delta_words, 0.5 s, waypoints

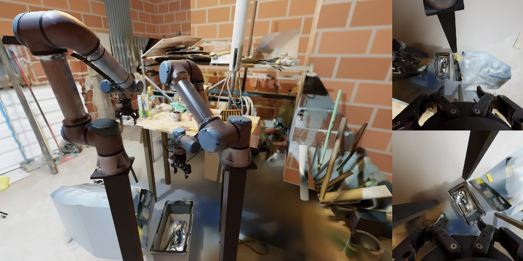R -101 741 998, 0 100 0, -80 1 60, 87. L -445 441 1147, 0 100 0, -100 0 10, 87. Camera 1443, 0 39 92, 100 1 0

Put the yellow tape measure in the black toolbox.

R right 81 up 205 away 27 cw 22 open 1 L right 0 close 1
